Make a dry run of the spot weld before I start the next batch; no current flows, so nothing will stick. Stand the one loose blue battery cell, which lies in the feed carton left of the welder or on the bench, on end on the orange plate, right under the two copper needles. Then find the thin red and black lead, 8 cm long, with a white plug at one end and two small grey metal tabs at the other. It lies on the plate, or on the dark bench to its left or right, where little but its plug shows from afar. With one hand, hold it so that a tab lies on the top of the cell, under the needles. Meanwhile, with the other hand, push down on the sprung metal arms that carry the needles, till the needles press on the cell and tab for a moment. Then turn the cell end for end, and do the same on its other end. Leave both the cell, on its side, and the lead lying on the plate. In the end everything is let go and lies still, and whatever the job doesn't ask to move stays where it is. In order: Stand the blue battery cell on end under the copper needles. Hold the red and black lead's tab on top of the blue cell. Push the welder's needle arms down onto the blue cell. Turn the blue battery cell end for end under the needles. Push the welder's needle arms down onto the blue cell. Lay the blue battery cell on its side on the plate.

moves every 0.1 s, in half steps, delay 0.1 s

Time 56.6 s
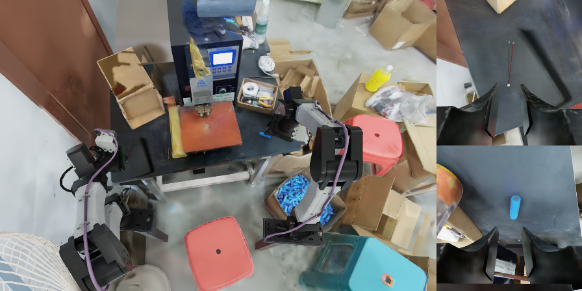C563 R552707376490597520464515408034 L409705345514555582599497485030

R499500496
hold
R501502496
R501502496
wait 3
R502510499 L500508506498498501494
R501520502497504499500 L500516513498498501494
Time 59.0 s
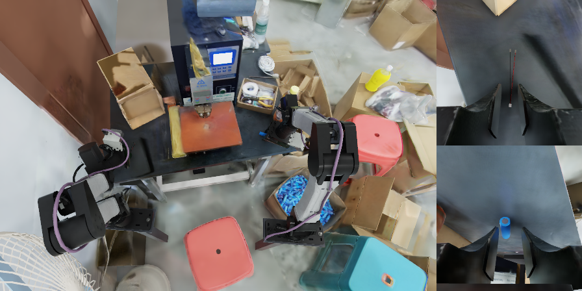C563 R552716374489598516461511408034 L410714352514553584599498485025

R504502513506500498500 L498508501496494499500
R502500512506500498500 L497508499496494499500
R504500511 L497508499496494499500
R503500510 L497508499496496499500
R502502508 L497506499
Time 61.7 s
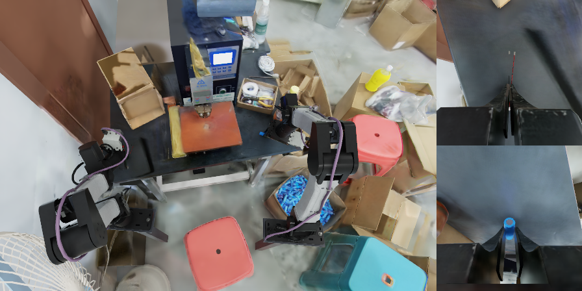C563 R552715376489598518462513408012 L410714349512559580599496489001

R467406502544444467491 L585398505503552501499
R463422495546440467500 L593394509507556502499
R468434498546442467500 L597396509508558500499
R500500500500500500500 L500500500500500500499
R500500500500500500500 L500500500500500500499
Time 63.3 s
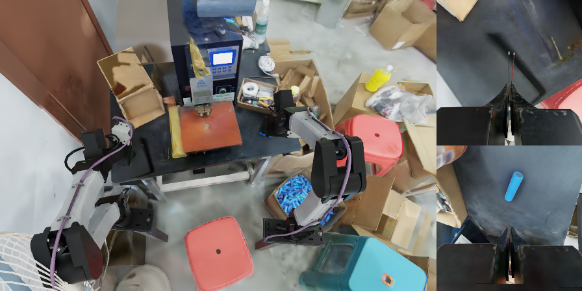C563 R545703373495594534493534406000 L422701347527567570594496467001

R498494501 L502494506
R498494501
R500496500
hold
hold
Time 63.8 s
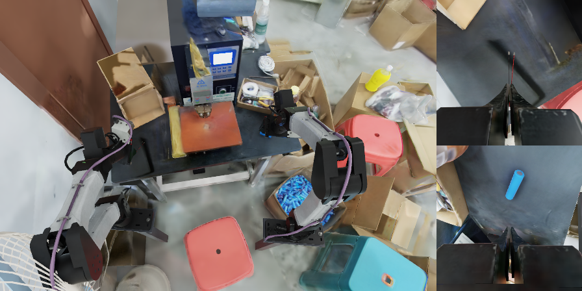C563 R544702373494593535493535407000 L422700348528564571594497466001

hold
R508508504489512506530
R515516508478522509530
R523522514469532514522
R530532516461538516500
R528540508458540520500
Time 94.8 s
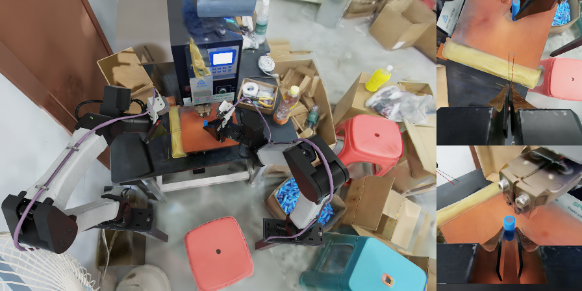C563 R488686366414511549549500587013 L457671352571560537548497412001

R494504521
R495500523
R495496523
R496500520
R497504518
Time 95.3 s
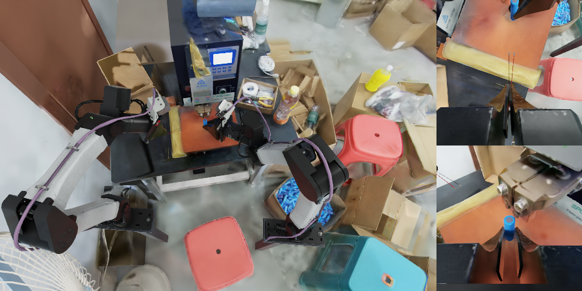C563 R488685367413511549549499587013 L457671352571560537548497412001

R497506518
R497506518
R497506518
R498508513
R500508508
R499506504
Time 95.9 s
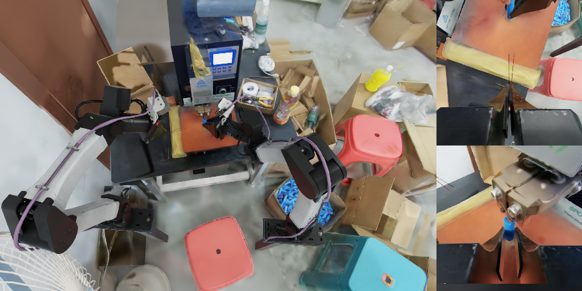C563 R488685369414510549550499587013 L457671352571560537548497412001

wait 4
R501502497
R501504496
R501504496
R501504496
R501504496
R501504496
R501504496500500500524
R501504496500500500524
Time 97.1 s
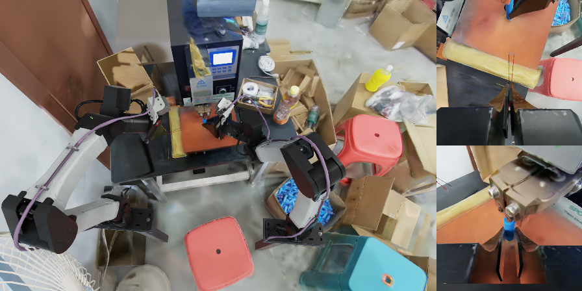C563 R488686369414511550550499587014 L457671352571560537548497412001

R501504496500500500520
R501504496
R501506496
R501506496
hold
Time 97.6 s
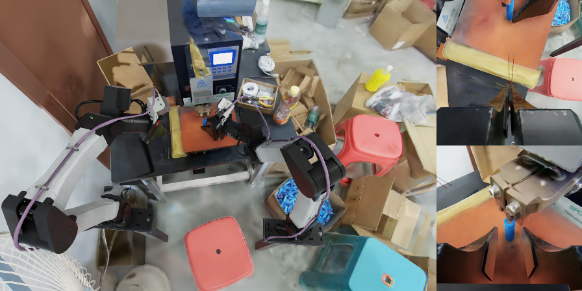C563 R488686369414511550550499587036 L457671352571560537548497412001

hold
hold
R518496490 L529498499500486500499
R536492480 L558496498500472500499
R557480467 L579496498502462499499
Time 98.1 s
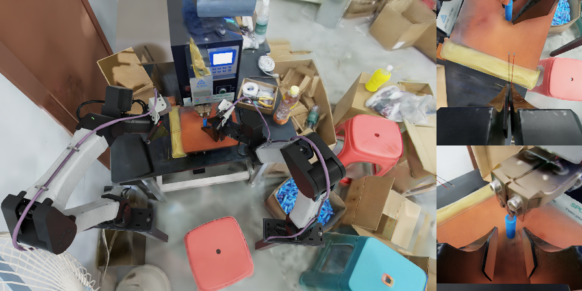C563 R489688368414512550550500587036 L460671350570561537549497413001

R570454463 L576494510504448499499
R553454469 L546492525503450497499
R544464461501498496464 L545492530505446496499
R542484453494500487464 L550496532503442497499
R537496457491500486483 L549498529503452497499
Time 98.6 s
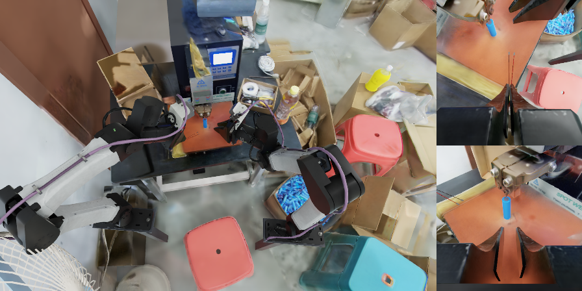C563 R500683363416511552553499585009 L475671346562563547562498422001

R525496473494500489500 L549494535505454496499
R512506486495498491500 L544478545510452493499
R509512489494498494500 L550470545513456489499
R508506491496498495500 L543470537512464490499
R506500494 L527476546512470490499
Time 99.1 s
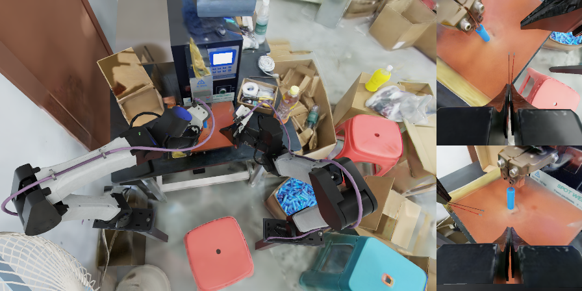C563 R503682359416515553553499585000 L485674345550566557576499435001

R506498494 L516480552510476491499
R505494494 L514484550510482493499
R503492495 L513484548510486493499
R499494496 L511480549510486493499
L510478545510486491499
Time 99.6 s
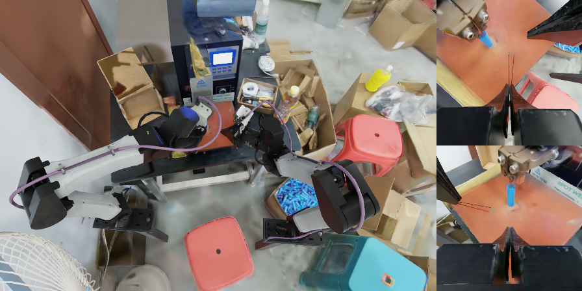C563 R504682358416517552553499585000 L487675348546565561580500440001

L507478544508488493499
L507478542508488493499
R498496501 L504480541508488493499
L506480538508488493499
L506480534508490493499
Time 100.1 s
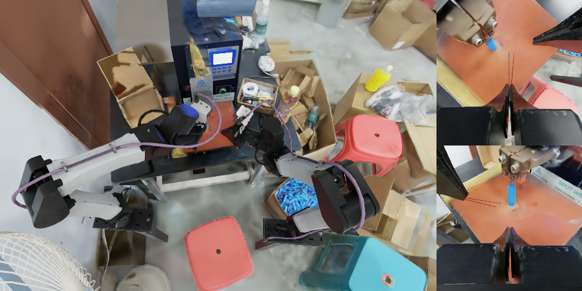C563 R504683358416517552552499585000 L486675351545564562581500442001

L508482531508490493499
L508482531508490493499
L508482531508490493499
L506482532506490494499
L506484527507492496499
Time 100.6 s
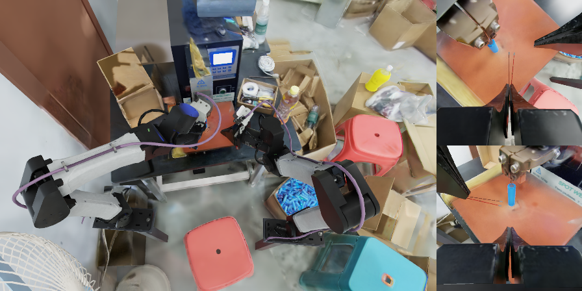C563 R504683358416517552552499585000 L486675352544563563582499443001

L504486520505494496499
L502492508
hold
hold
hold
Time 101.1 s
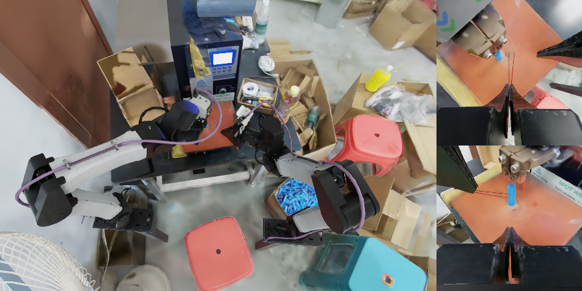C563 R504683358416517552552499585000 L487673355543561567584499446001

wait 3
L498500501
L496498501
L494498502
L492498502500498500499
L494500500
L495500497
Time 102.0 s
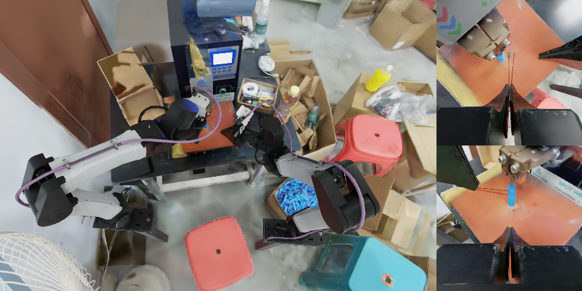C563 R504683358416517552552499585000 L487672356543560567585499447001

L497500497
L497500497
L495500497
L495500497
L497500497
L497500497
L497500497
L497500497
L497500497
L497500497
L497500497
L497500497
L497500497
L497500497
L497500497
hold
L496502501
L493502504
L492504507499498503499
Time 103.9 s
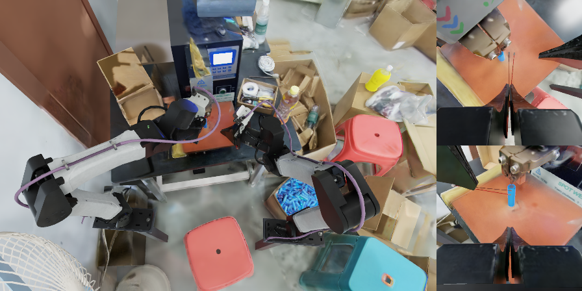C563 R504682358416517552552499585000 L486672356543560568585499447001

L492504507
L493504504
L494502506500498500499
L495502506
L497502505
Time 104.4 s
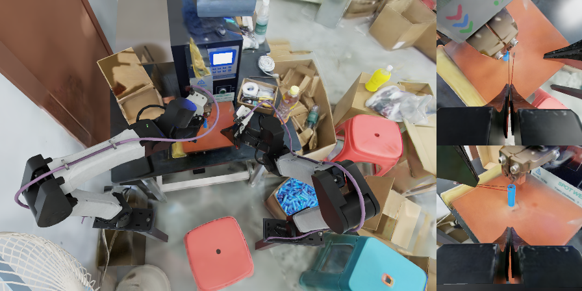C563 R504682358416517552552499585000 L485672357541561568586499449001

L497502505
L497502503
L499504503
L498506501
L500510500
L500512500
L499512498
L500510500
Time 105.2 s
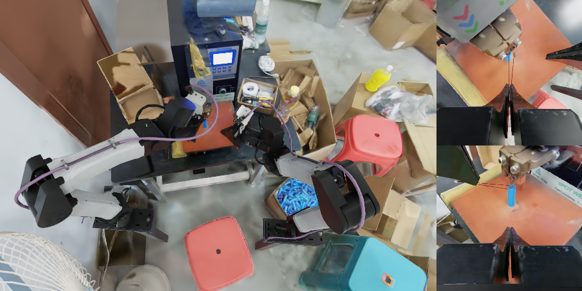C563 R504682358416517552552499585000 L484672357540561568586499450001

L502508499
L503508501
L503506501
L503504501
L505500503
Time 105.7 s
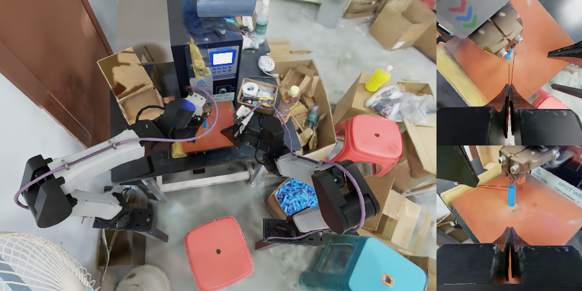C563 R504682358416517552552499585000 L483673357540561568586499450001

L505500503
L504498501
hold
hold
hold
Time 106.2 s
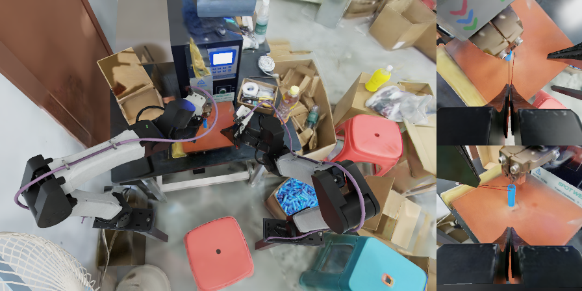C563 R504682358416517552552499585000 L484673357541560569586499450001

R499478511495488506500
R498454521490476509500
R498444526485466513500
R497464516474460510500
R492498500463454508500
R492508494456450507500
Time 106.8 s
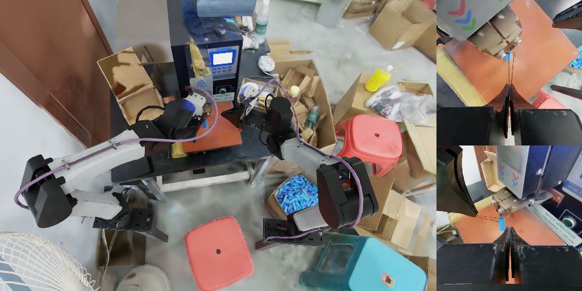C563 R504665367409506542542497591000 L484673357541560568586499449001

R494502495456450507500
R495496497457450509500
R497488499457450509500
R498486501455452510500
R486508494459454504500
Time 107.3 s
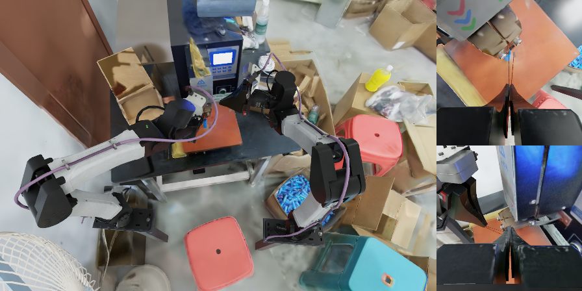C563 R502655371401501515515510598000 L484673357541560568586499449001

R471528486468456499500
R461542483474460496500
R462546485477464495500
R464546484479468494500
R473552488479476494500
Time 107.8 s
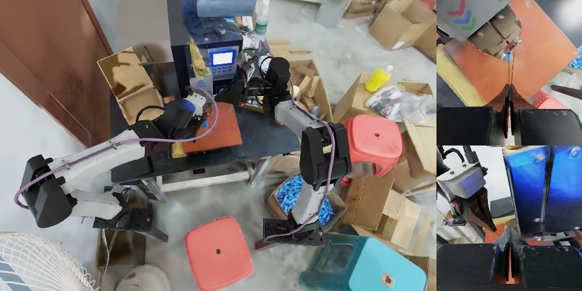C563 R497652371400500493493516598000 L484673357541560568586499449001

R483558493477484493500
R486560496477488493500
R489560497477492493500
R489562499477494495500
R489564499477496495500
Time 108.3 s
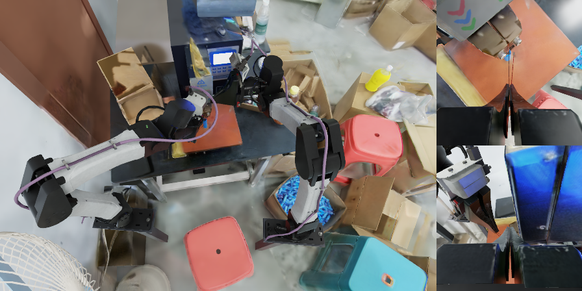C563 R495654370401500485485516598000 L484673357541560568586499449001

R492560500479496494500
R493558498479496494500
R494554495479496494500
R494554495479496494500
R494554495479496494500
R494554495479496494500
